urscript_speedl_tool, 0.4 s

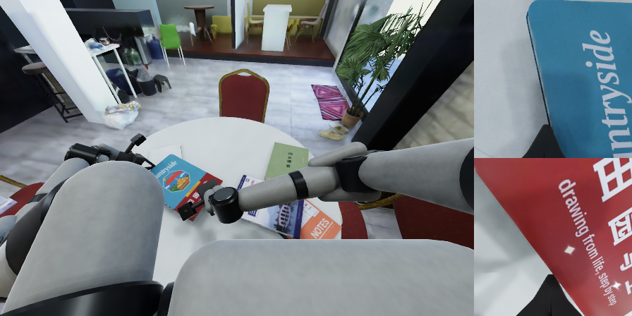R -97 546 314, -22 89 39, -50 -45 74, 0. L -350 519 451, 57 74 35, 72 -25 -64, 0. Base. Camera 590, 0 72 69, 100 0 0

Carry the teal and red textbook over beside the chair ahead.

speedl(in_tool([-0.002, -0.004, 0.002, 0.01, -0.01, 0.01]), a=5) # right
rq_move(255) # right
speedl(in_tool([0.000, -0.001, 0.000, -0.01, 0.00, -0.01]), a=5) # left
rq_move(255) # left
set_base([0.025, -0.044, 0.073])
